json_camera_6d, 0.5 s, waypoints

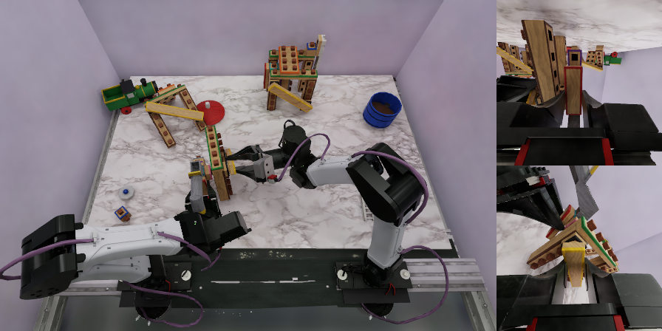R -49 -2 805, -98 20 -7, -17 -94 -29, 31. L -129 62 785, -14 -47 87, -98 18 -6, 31. Camera 848, 0 -48 -88
{"right": {"position": [-0.049, -0.002, 0.805], "rotation": [0.123, 0.272, -0.955, -0.174, -0.941, -0.290], "gripper": 0.031}, "left": {"position": [-0.129, 0.062, 0.785], "rotation": [0.132, 0.866, 0.482, -0.982, 0.182, -0.058], "gripper": 0.031}}

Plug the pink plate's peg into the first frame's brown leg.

{"right": {"position": [-0.063, 0.014, 0.795], "rotation": [0.169, 0.278, -0.946, -0.206, -0.928, -0.310], "gripper": 0.021}, "left": {"position": [-0.092, 0.055, 0.778], "rotation": [0.168, 0.860, 0.482, -0.983, 0.181, 0.021], "gripper": 0.000}}
